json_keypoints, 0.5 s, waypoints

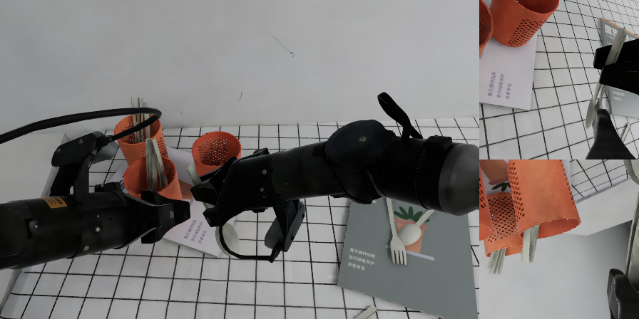R 290 89 200, 26 81 -52, -87 43 24, 9. L 244 123 222, 55 -57 -62, -28 -82 50, 26. Camera 2 24 580, 67 3 -74, 0 -100 -4
{"right": {"points": [258.7, -8.9, 262.0, 303.0, 82.4, 196.3, 277.8, 95.0, 203.2]}, "left": {"points": [178.4, 190.5, 296.4, 237.3, 103.5, 233.9, 250.4, 141.5, 210.6]}}

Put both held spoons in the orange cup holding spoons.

{"right": {"points": [258.7, -8.8, 262.2, 299.2, 84.4, 197.6, 281.8, 93.1, 202.3]}, "left": {"points": [232.5, 175.3, 299.9, 291.6, 89.1, 236.1, 305.7, 128.4, 213.7]}}
